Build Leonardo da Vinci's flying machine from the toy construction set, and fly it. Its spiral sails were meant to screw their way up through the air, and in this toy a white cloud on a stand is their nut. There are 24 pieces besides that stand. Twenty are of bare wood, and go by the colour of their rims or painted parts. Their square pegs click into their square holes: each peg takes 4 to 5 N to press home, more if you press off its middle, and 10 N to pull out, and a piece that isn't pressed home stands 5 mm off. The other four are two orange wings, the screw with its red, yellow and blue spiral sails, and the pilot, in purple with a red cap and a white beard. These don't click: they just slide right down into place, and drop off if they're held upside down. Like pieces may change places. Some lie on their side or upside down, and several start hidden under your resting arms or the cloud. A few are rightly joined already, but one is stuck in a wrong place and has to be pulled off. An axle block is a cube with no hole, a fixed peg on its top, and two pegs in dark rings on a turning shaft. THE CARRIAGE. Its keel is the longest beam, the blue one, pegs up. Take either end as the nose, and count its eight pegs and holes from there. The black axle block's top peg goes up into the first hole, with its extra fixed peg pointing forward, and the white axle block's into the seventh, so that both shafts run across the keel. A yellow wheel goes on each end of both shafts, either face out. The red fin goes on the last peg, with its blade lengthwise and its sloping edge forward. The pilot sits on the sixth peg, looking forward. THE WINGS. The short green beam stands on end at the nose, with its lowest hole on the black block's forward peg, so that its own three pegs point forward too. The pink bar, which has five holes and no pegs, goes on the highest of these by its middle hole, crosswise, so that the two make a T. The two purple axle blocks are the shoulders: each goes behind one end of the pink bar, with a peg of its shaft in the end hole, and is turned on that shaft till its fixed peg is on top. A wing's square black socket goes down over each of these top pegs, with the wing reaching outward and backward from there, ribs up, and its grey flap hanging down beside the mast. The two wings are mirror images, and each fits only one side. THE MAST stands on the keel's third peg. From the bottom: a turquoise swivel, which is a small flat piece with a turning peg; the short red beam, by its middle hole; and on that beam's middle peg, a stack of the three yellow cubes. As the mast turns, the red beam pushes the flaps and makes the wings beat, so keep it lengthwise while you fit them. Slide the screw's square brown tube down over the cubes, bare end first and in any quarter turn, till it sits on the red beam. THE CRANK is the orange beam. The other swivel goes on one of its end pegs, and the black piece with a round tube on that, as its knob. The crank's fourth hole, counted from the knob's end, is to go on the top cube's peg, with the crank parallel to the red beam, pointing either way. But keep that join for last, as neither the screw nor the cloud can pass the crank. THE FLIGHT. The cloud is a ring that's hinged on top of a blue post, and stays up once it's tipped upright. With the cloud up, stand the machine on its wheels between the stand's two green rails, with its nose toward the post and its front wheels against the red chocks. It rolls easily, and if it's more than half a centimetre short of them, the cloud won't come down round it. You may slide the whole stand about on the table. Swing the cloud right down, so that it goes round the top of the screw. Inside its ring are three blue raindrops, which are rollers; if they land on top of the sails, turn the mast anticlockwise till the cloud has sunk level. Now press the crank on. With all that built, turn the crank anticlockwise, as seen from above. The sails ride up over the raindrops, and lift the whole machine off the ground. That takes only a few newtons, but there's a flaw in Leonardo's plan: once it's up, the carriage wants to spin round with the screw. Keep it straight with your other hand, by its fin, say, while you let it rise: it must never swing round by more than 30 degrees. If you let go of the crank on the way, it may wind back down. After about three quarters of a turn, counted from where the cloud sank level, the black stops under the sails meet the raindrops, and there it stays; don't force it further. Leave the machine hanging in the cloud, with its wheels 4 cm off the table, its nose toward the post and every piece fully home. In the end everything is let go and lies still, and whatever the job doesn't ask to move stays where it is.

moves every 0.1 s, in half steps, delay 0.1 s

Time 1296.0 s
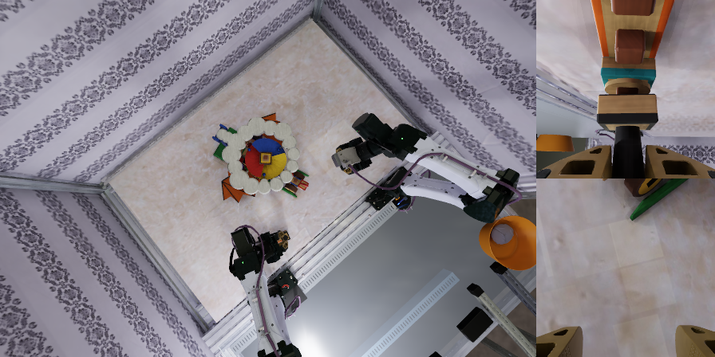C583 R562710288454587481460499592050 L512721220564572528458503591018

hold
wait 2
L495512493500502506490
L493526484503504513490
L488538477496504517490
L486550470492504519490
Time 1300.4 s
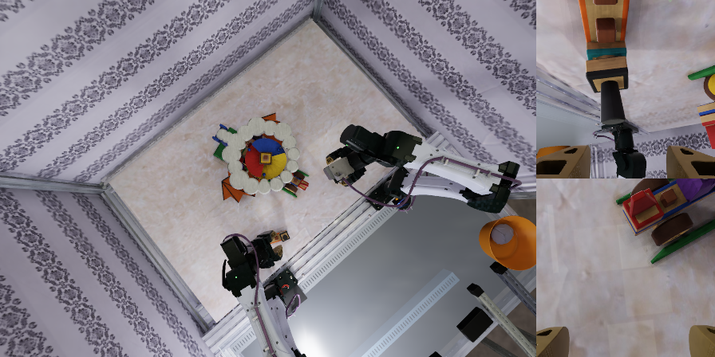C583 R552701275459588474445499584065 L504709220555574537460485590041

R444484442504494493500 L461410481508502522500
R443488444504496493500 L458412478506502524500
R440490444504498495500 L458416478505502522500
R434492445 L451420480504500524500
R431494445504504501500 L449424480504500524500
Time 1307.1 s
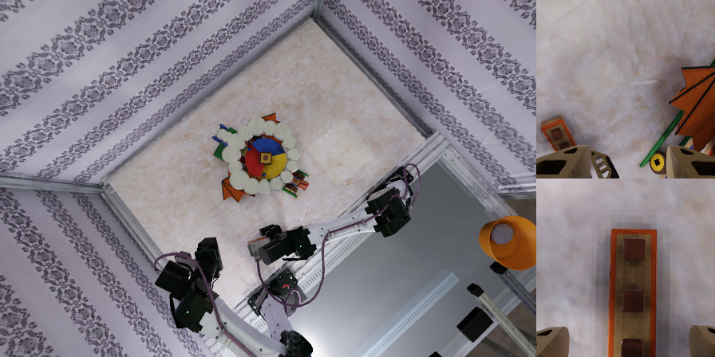C583 R493731214454587484468501595065 L454695218503589546487455588041

R467514501499508507500
R467510501499506510500
R471506504501506508500
R472508505499506507500
R473510504500504506500
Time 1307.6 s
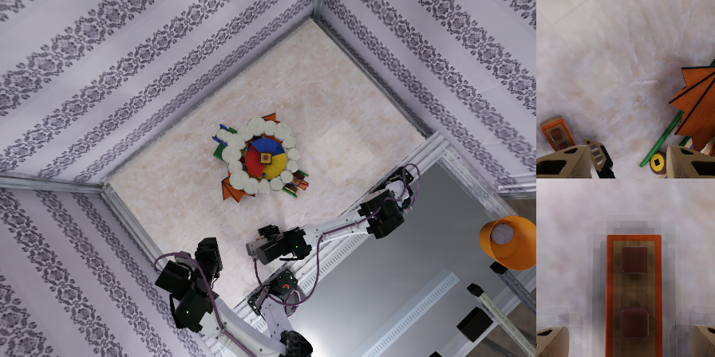C583 R491734213453587484469501595065 L454695218503589546487455588041

R473514504500504506500
R476512504500504506500
R479506506500504506500
R481500505500504506500
R481498505500504506500
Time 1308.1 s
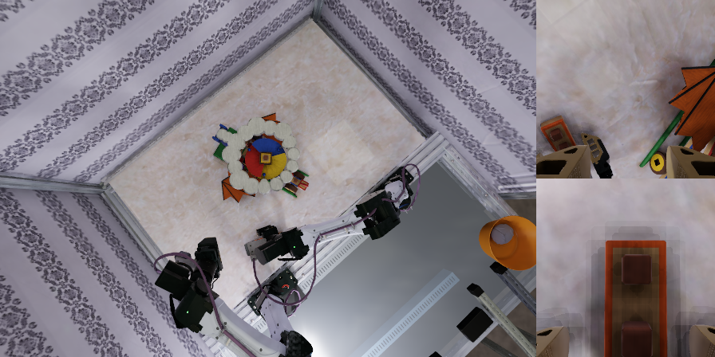C583 R490736213453587484469501595065 L454695218503589546487455588041

R482498506500504506500
R484502507500504506500
R484504507502504504500
R484504507502504504500
R485504508502504504500
R485504508502504504500
R485502508502504504500
R486502507502504504500
R486502507502504504500
R485502508502504504500
R487502510502504504500
R487502510502504504500
R485502508502504504500
R487502510502504504500
R487502510502504504500
R485502508502504504500
R486502507502504504500
R486502507502504504500
R485502508502504504500
R487502510502504504500
R487502510502504504500
R487502510502504504500
R487502510502504504500
R485502508502504504500
R488502505
R490502502
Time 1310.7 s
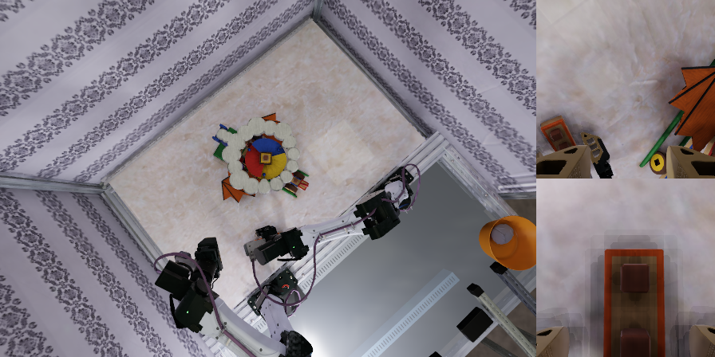C583 R489735213452586484469500595065 L454695218503589546487455588041

R492500504
R493500502
R493500502
R493500502
R493500502
R493500502
R493500502500502503460
R493500502500502503460
R493500502499502502460
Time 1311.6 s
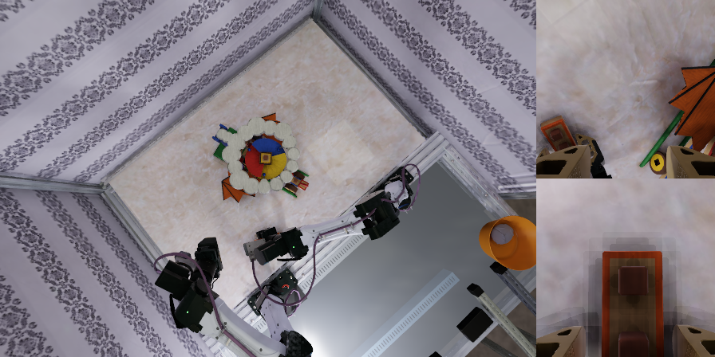C583 R488735213451586484469500595031 L454695218503589546487455588041

R495500503499502502469
R493500502499502502470
R493502502499502502470
R500482497500500500490
R504462493
R504424511
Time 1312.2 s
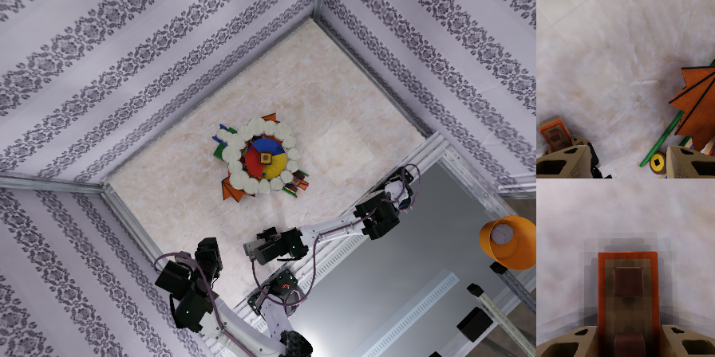C583 R488735213451586484469500595031 L454695218503589546487455588041

R504392535
R508362556
R511332571499502502490
R509352557
R518356559499500504490
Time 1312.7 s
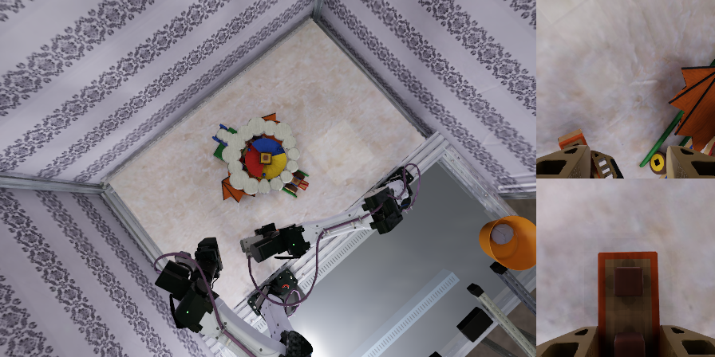C583 R487721219452587487473499596031 L454695218503589546487455588041

R528370563500498497490
R534370581501500496490
R534356594500502497490
R535384574
R536386575498502499490
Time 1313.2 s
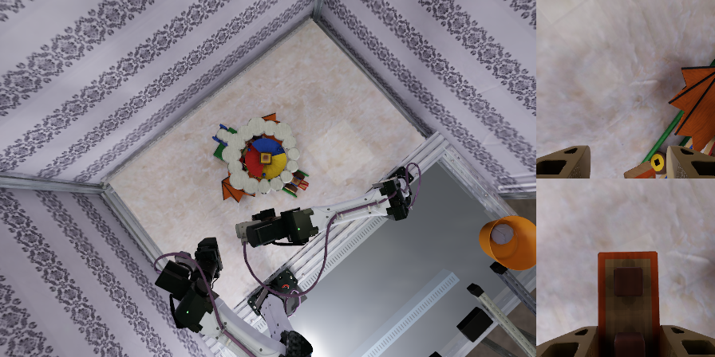C583 R485699236450586491480498598031 L454695218503589546487455588041

R542392577500502497490
R542388596498506496490
R541384613498508499490
R542404611498510496490
R547430594500508494490
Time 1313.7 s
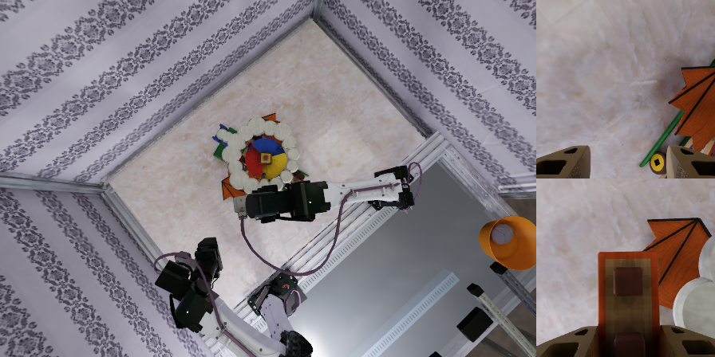C583 R486682253448585495488498599031 L454695218503589546487455588041

R545454574498504490490
R539482543497498487490
R532488545498500490490
R529500558497502487490
R527498577498506490490
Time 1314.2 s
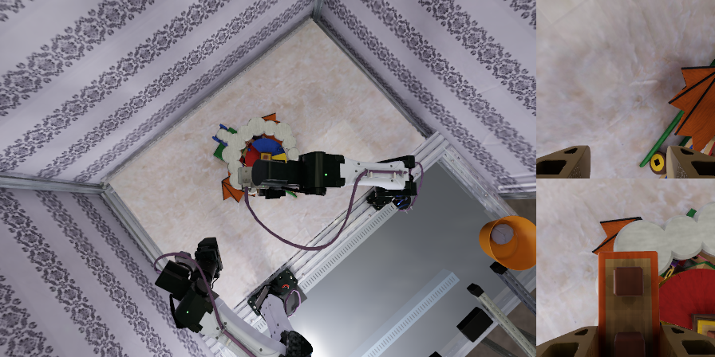C583 R490673268447585499496498600031 L454695218503589546487455588041

R521496559498504493490
R523512553496504492490
R518524547496502492490
R517530548495502493490
R511514533
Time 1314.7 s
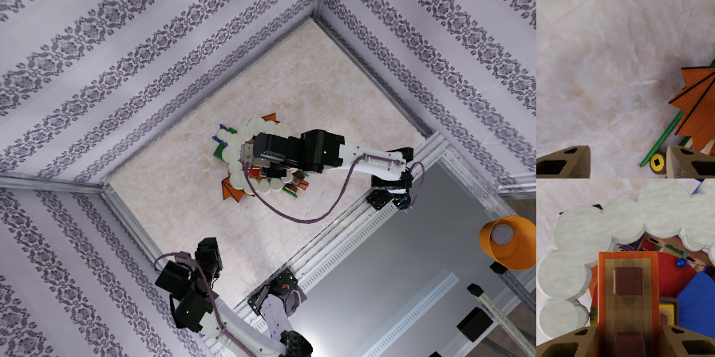C583 R493677283453588503504499600031 L454695218503589546487455588041

R507500526499498507490
R504488514500494513490
R507488511500494513490
R505474507498494514490
R505466507500496516490
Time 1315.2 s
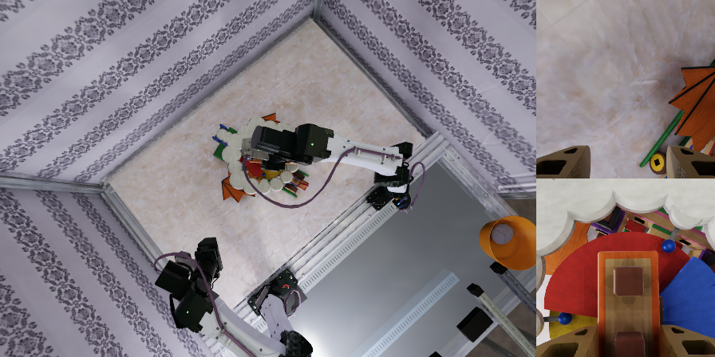C583 R493685288457590504507499600031 L454695218503589546487455588041

R506466502500494516490
R508470499500494513490
R508470499500494513490
R508474499500496513490
R510480501499496510490
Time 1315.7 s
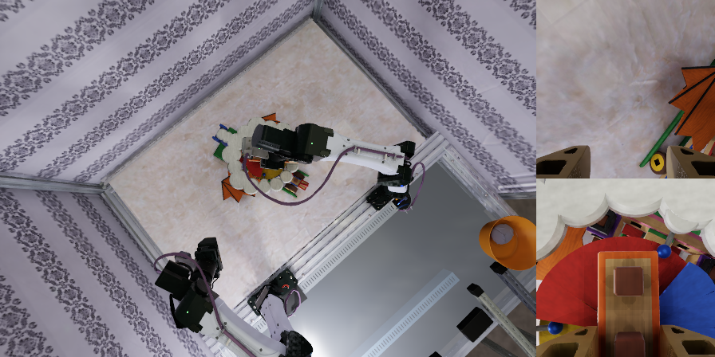C583 R493687289454589504507499600031 L454695218503589546487455588041

R511480499501496508490
R511480499499496507490
R514480499499496504490
R515480497499496504490
R515480497499496504490
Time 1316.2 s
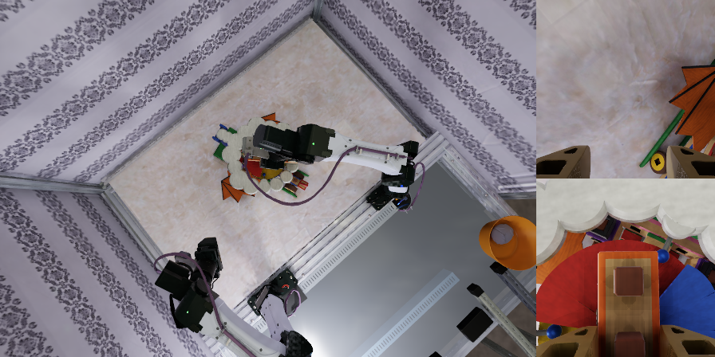C583 R492686289452588504507499600031 L454695218503589546487455588041

R515480497499496504490
R517482499
R517482499
R517482499
R517482499
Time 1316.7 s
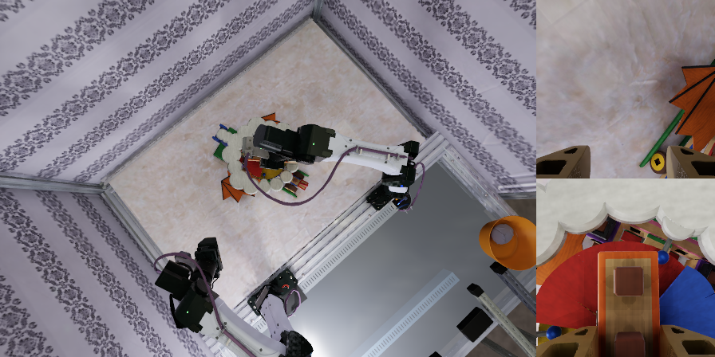C583 R492686289451587505507499600031 L454695218503589546487455588041

R517482499
R517482499
R517482499
R517482499
R515482497
R513482497
R513482497
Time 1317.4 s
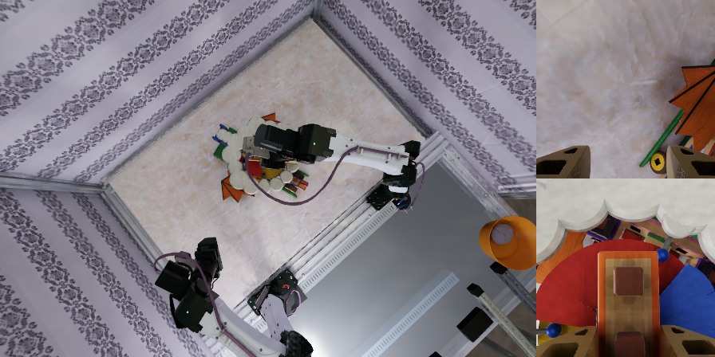C583 R492686289451587504506499600031 L454695218503589546487455588041

R513482497
R513482497
R513482497
R513482497
R510482498
R505486497
R503494497
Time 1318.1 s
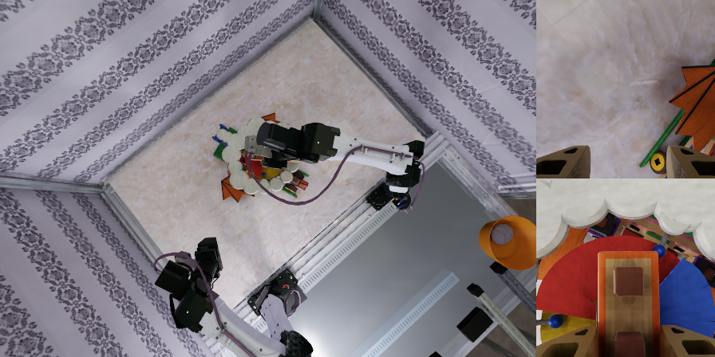C583 R494685289450587504506499600031 L454695218503589546487455588041

R503498497
R503498497
R503498497
R503498497
R503498497
R503498497
R503498497
R501502493
R501506490498498499490
R501506490
R501502490
R499500492
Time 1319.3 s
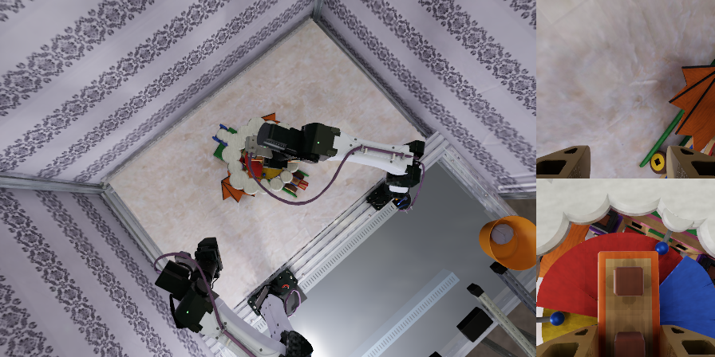C583 R494685289451587503505499600031 L454695218503589546487455588041

R498498493
R495496493
R495494493
R495494493
R495494493
R495494493
R495494493
R497494495
R495494496
R497494497
R497494497
R497494497
R497494497
R497494497
R497494497
R497494497
R497496497
R497496497
R496496499
R496498499
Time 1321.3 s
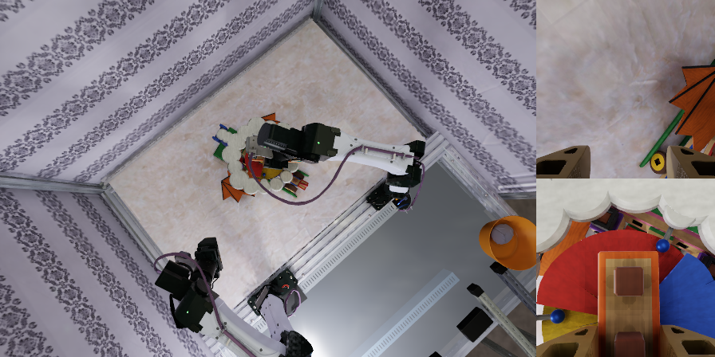C583 R494685289451587503505499600031 L454695218503589546487455588042

R496498499
R496498499
R496498499
R496498499
R496498499
R496498499
R496498499
R496498499
R496498499
R496498499
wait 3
R494498500
R495498503
R495502503
R496506502
R497510503
R497510503
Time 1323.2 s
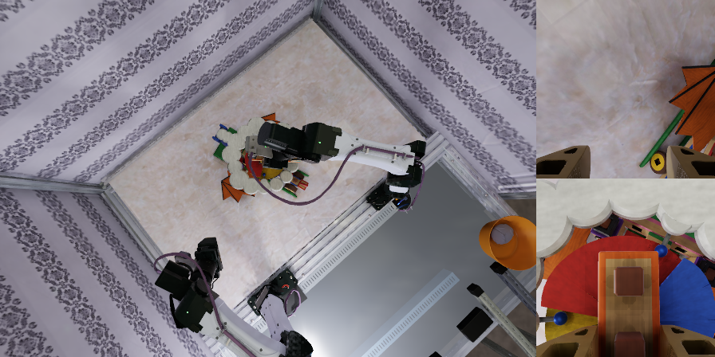C583 R494684289449586503505499600031 L454695218503589546487455588042

R497510503
R497510503
R497510503
R497510503
R499510502
R497510503
R499510502
R499510502
R499510502
R497510503
R499510502
R499510502
R499512502
R499512502
R499512502
R499512502
R499512502
R499512502
R499512502
R499512502
R499512502
R499512502
R499512502
R499512502
R499512502
R499510502
R500506503
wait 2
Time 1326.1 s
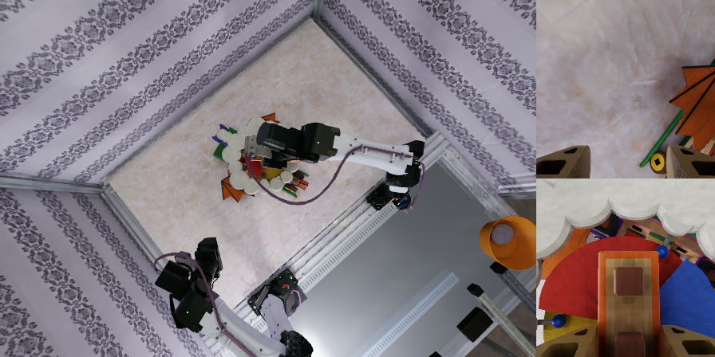C583 R493685289450587503505499600031 L454695218503589546487455588042

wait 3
R503504500
R503506500
R503506500
R503506500
R503506500
R504506498
R504504498
R503504500
R503504500
R503504500
R503504500
R504504498
R504504498
R504502498
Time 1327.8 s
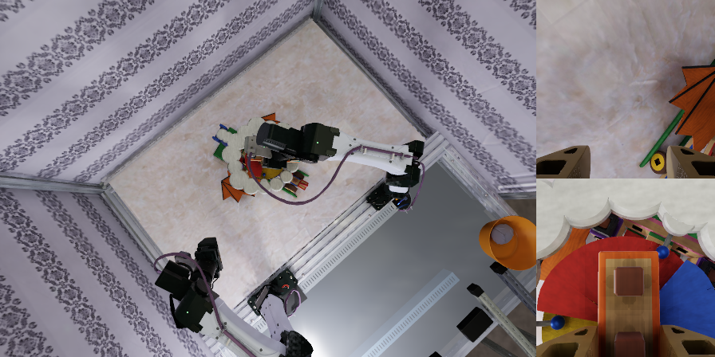C583 R493686289451587503505500600031 L454695218503589546487455588042

hold
hold
hold
R503498500
R503494500
R503494500
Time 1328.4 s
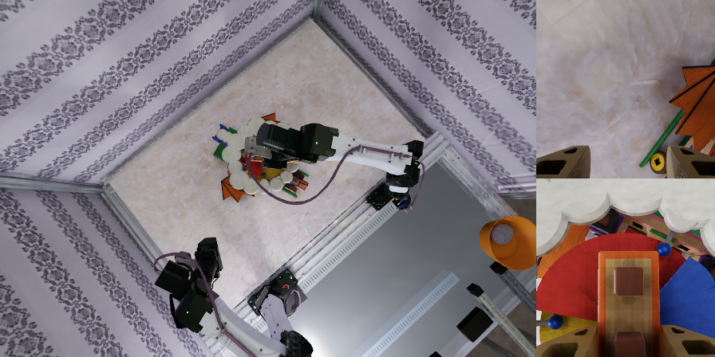C583 R494686289451587503505500600031 L454695218503589546487455588042

R503494500
R501492498
R501492498
R501490498
R502492501
R502490501
R501490498
R501490498
R502492501
R501490498
R501490498
R501492498
R503490500
R502490501
R501490498
R501490498
R501490498
R502490501
R502490501
R500490500
R501492498
R501490498
R500496500
R499502502500500500490
R499504502
R500504500
R500506500500500497490
R500508500
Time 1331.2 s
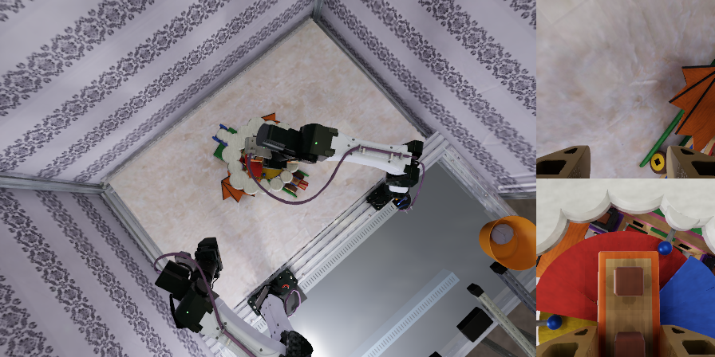C583 R494687289451587503505500600031 L454695218503589546487455588042

R503510500
R503512500498500496490
R503512500
R503508500
R503508500
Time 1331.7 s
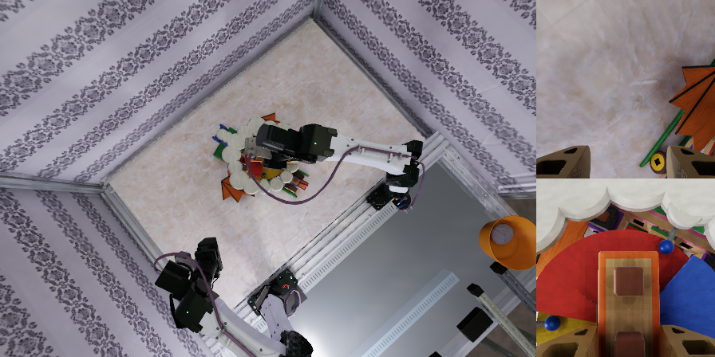C583 R494688289452588502505500600031 L454695218503589546487455588042

R503508500
R503508500
R503508500
R503508500
R503508500
R503508500
R503508500
R503508500
R503508500
R503508500
R503508500
R503508500
R503506500
R503506500
R503506500
R501506498
R501506498
R501506498
R503504500
R503504500
R503504500
R503504497
R503504497
R513526497498500490490
R524548499497500485490
R537572497495500475490
R549592491493500465490
R553588490492500462490
R552588488492500462490
R553590490492500462490
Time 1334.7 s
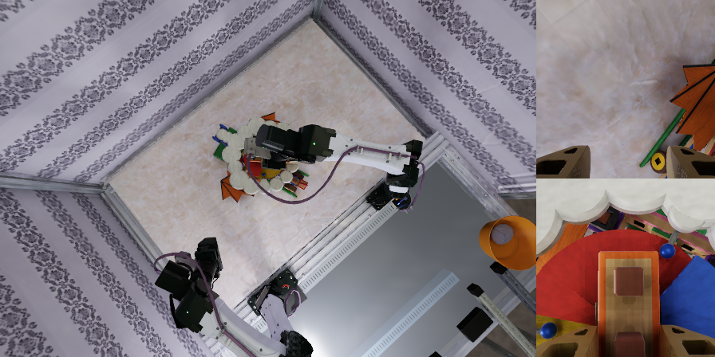C583 R493689289451587502505500600031 L454695218503589546487455588042

R553590490492500462490
R554590488494500461490
R546570489494500469490
R535550493495500478490
R521524497498500490490
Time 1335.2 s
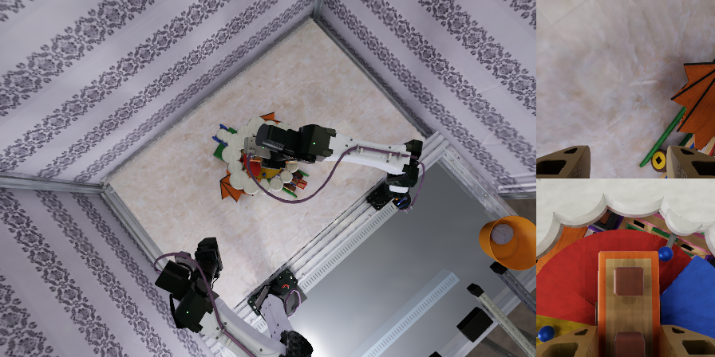C583 R492689289450586503505500600031 L454695218503589546487455588042

R507498498500500500490
R507498495
R508500496
R510500498
R510500498
R510500498
R510500498
R510500498
R510500498
R510500498
R510500498
R510500498
R510500498
R508500499
R508500499
R507500498
R507500498
R503500500
R499500502
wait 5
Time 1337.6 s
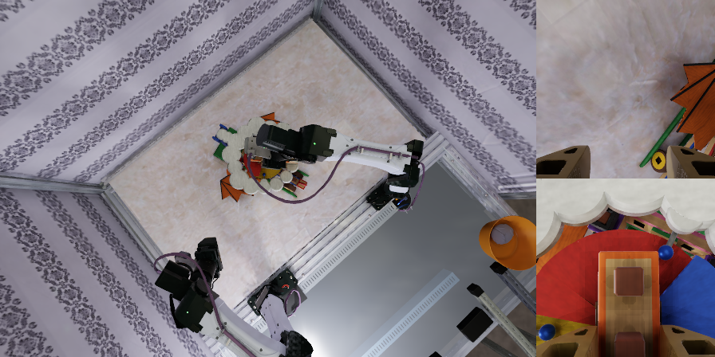C583 R493689289450586502505500600031 L454695218503589546487455588042

hold
hold
hold
hold
R497500500500500503525 L500500500500500500496
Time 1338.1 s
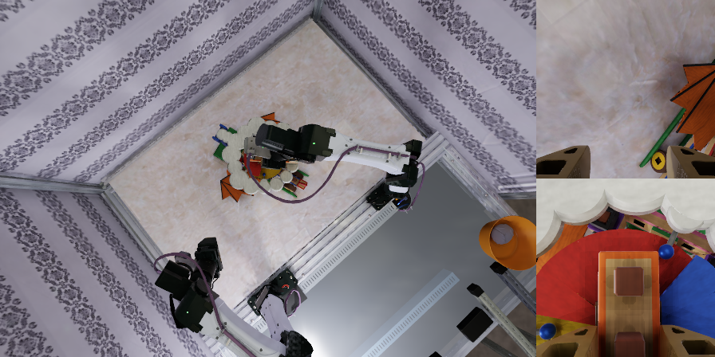C583 R493689289451587502505500600031 L454695218503589546487455588042

R499500502500500503525
R497500500500500503522
R494498500
R494498500
R493496502
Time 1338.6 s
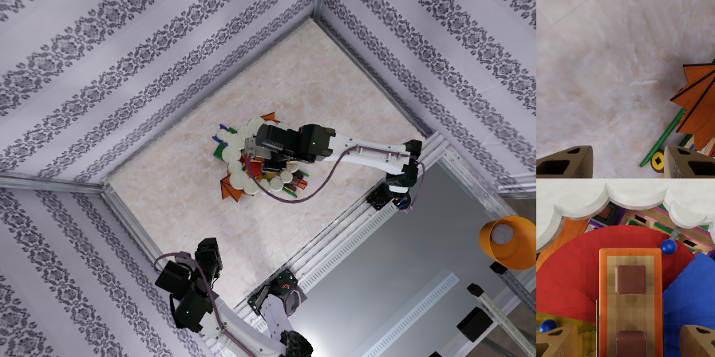C583 R493690289452588502505501600055 L454695218503589546487455588039

R502482504 L521504510490508502500
R512466505 L541506519483514504500
R523440504502500510500 L560508525475522508500
R531410500503500513500 L566508521471524512500
R527400502503500518500 L548504509477514512500
R534378503504500532500 L540502505477512515500
